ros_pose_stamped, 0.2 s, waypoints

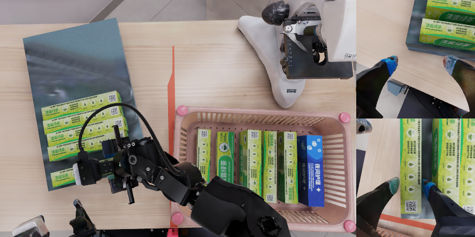R 262 144 107, -12 54 -84, 98 21 0, 41. L 169 253 125, 66 28 -70, 38 -93 -1, 80. Camera 292 -18 714, 13 -1 -99, -3 -100 0
right_pose: {position: {x: 0.2620, y: 0.1439, z: 0.1073}, orientation: {x: -0.601, y: -0.746, z: -0.180, w: 0.223}}
right_gripper: {position: 0.0407}
left_pose: {position: {x: 0.1685, y: 0.2533, z: 0.1255}, orientation: {x: -0.904, y: -0.175, z: -0.382, w: 0.080}}
left_gripper: {position: 0.0803}

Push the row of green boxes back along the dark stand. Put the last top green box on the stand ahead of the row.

right_pose: {position: {x: 0.2629, y: 0.1439, z: 0.1219}, orientation: {x: -0.600, y: -0.747, z: -0.181, w: 0.223}}
right_gripper: {position: 0.0409}
left_pose: {position: {x: 0.1685, y: 0.2531, z: 0.1254}, orientation: {x: -0.904, y: -0.175, z: -0.382, w: 0.079}}
left_gripper: {position: 0.0800}
